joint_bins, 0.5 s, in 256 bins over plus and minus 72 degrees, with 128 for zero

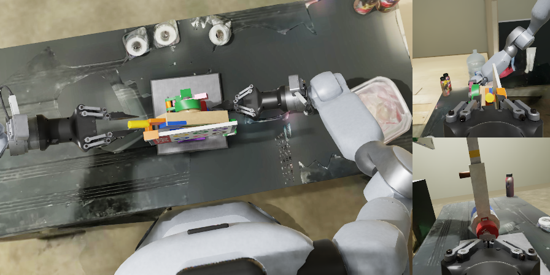R joints -37 61 -19 41 36 31 -73, 411 -76 131, 10 96 -25, 99 -13 -11, 0. L joints 14 -13 44 -104 -55 -17 54, 343 108 436, -2 -95 -31, -100 3 -4, 25. Camera 118 1 1500, 16 -3 -99, -18 -98 0

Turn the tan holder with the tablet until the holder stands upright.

129 128 123 128 130 128 131 0 128 128 128 128 128 128 128 72
